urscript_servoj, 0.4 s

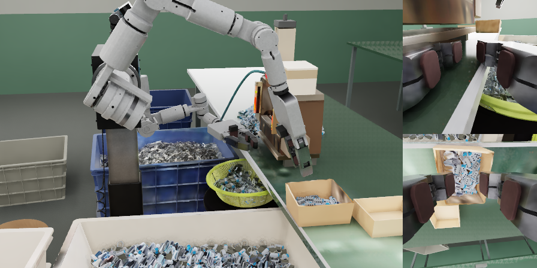R joints 56 83 -86 -78 -3 -48 -2, 592 -518 173, 34 8 -94, -1 100 8, 53. L joints -95 -94 84 -98 -78 76 78, 578 72 19, 38 -92 -6, -93 -37 -6, 37. Camera 84 -1769 769, 13 93 -34, 99 -14 0
servoj([0.9771, 1.4540, -1.5068, -1.3657, -0.0509, -0.8371, -0.0423]) # right
rq_move(121) # right
servoj([-1.6617, -1.6408, 1.4673, -1.7036, -1.3663, 1.3248, 1.3611]) # left
rq_move(162) # left

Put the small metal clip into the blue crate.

rq_move(122) # right
servoj([-1.6651, -1.6390, 1.4709, -1.7107, -1.3622, 1.3277, 1.3417]) # left
rq_move(163) # left
